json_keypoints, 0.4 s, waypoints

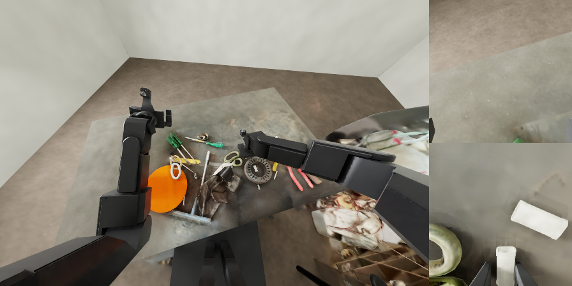R 483 -142 11, -1 0 -100, 24 -97 -1, 18. L 594 276 218, 86 10 -50, 2 -99 -16, 99. Base. Camera 219 25 604, 50 0 -87, 0 -100 0
{"right": {"points": [483.3, -142.7, 131.2, 478.0, -123.8, 11.3, 487.0, -160.5, 11.1]}, "left": {"points": [491.3, 263.6, 277.7, 595.6, 216.9, 207.7, 593.2, 334.6, 227.4]}, "base": [0.0, 0.0, 0.000]}

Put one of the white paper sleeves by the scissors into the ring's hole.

{"right": {"points": [485.2, -141.6, 132.3, 481.8, -131.3, 12.3, 486.5, -150.7, 12.2]}, "left": {"points": [491.5, 263.4, 277.9, 595.7, 216.9, 207.7, 593.2, 334.5, 227.4]}, "base": [-0.1, -0.1, 0.000]}
